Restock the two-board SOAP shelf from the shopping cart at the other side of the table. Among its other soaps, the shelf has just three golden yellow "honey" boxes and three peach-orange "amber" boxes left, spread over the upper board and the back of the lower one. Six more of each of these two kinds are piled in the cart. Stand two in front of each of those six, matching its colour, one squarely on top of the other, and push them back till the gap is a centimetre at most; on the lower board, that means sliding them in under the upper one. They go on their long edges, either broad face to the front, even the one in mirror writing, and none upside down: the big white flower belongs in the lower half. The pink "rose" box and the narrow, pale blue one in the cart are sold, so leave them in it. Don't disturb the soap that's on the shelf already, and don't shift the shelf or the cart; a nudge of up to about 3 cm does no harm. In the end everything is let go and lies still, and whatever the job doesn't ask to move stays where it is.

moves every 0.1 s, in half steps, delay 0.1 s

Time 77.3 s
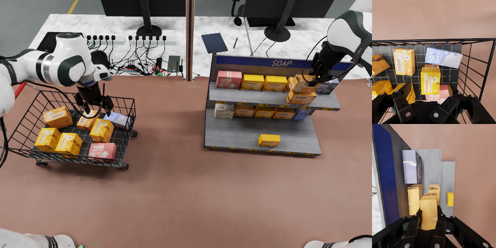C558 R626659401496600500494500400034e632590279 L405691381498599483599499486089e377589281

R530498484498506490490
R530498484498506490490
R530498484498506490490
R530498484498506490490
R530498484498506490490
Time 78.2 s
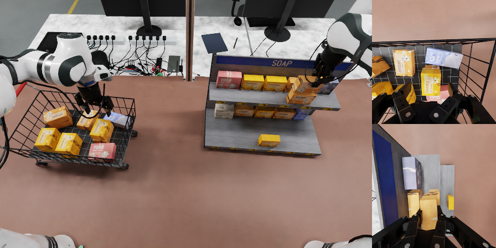C558 R630659400500600500492500400034e632590279 L405692382498598483599499484089e378589282

R501494486
R501494486
R501494486
R501494486
R499494486
R500494488
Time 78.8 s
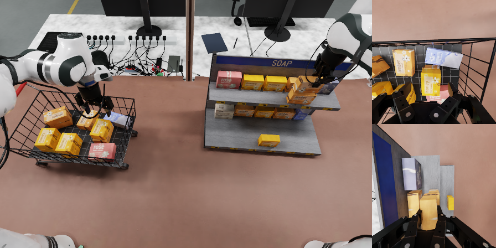C558 R630659400500600500492500400034e632590279 L405692381498598483599499484089e378589282

R499496492
R499498496
hold
hold
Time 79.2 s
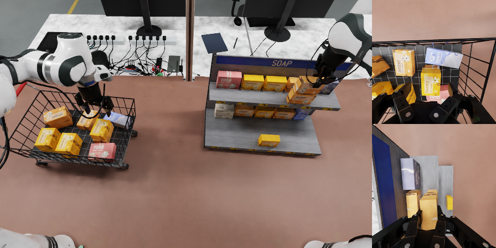C558 R630658399500600500492500400034e632590278 L405692381498598483599499484089e378589282

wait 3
R500504500 L502510498
R500506500500502502490 L499520496
R498506500 L499538492
R498508500502504502490 L498554490
R496506503 L498562490502502500500
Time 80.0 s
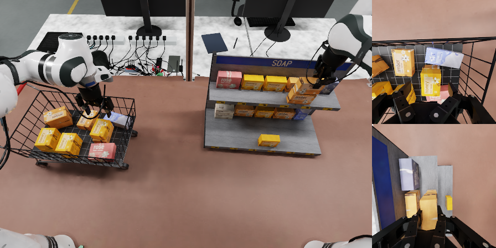C558 R630659398500600499491499400034e632589277 L405694381498598482599500484089e378589283

R494506503503504504490 L498564490
R495506505505504503490 L500558490
R495506505505504503490 L500554490
R493506505505504505490 L500548490
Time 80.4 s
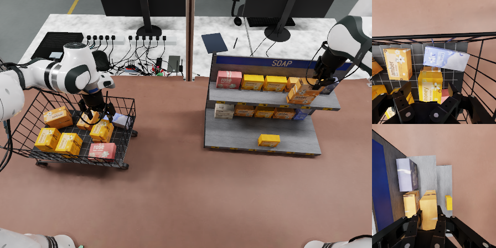C558 R630660398500600499489499401034e632589277 L404702380497598480599500484089e378590285

R493506505505504505490 L500544490
R493506505505502505490 L499538492
R493506505505502505490 L499532492
R493506505503502506534 L501522494
